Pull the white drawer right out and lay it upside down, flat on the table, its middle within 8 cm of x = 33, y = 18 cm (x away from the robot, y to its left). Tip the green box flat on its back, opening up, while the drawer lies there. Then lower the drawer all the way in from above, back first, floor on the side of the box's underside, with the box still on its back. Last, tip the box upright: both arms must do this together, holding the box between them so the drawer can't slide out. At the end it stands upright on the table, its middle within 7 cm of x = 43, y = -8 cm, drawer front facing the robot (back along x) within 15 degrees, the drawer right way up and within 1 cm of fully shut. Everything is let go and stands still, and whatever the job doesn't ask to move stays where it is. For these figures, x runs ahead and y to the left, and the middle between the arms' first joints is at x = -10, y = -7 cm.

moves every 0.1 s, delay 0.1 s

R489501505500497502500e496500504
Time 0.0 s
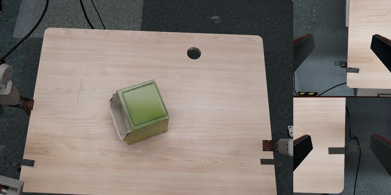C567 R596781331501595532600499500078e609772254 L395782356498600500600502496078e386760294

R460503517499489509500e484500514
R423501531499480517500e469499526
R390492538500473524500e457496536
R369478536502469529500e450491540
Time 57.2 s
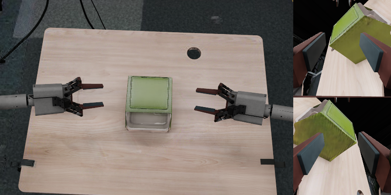C567 R532766362405520526504429570050e615769257 L464766365596520517498571429051e388773267

done
